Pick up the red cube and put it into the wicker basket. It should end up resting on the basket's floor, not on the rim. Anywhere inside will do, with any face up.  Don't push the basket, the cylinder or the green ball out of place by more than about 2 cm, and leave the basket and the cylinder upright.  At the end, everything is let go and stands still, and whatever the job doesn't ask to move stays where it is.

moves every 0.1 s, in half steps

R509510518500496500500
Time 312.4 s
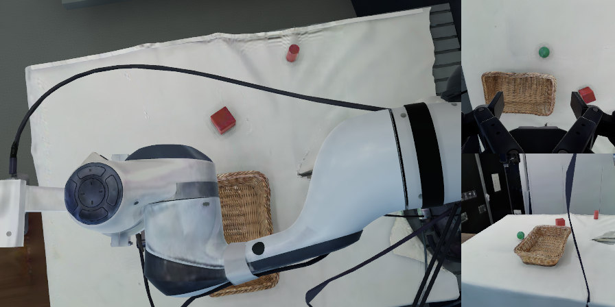C581 R460705257501600499483501599088e577622272

R520522536500494500500
R531534560500490500500
R542542578499488502500
R546536580499488502500
R553534579499486502500
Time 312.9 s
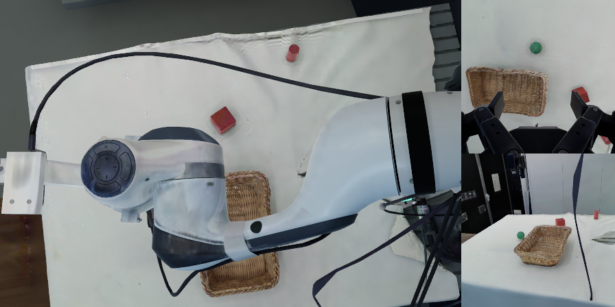C581 R463713267502600500479501598088e579621274

R554532575498484504500
R554534575498484504500
R546524556498488504500
R546526556499488502500
R546530560499486502500
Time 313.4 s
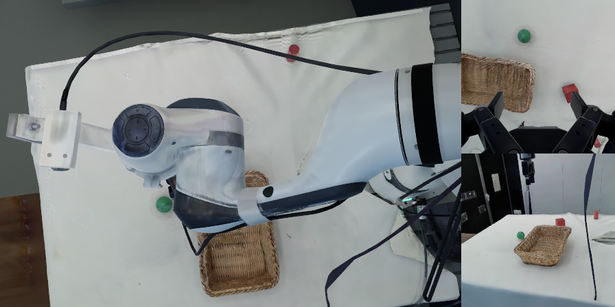C581 R470721279502600500472501596088e583620279

R547536567499484502500
R540528555498488504500
R541530558498488504500
R543534559500486504500
R546540565500484504500
